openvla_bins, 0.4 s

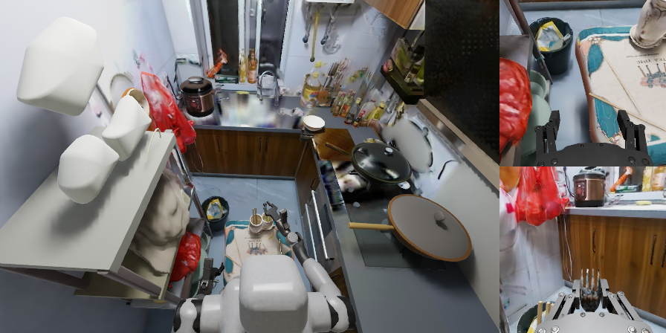R 110 246 1235, -53 -71 47, 85 -38 37, 24. L -195 550 1065, 8 -21 97, 99 8 -6, 72. Camera 1351, 3 -66 -75

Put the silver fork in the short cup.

127 162 159 129 128 128 0 128 128 128 128 128 128 255
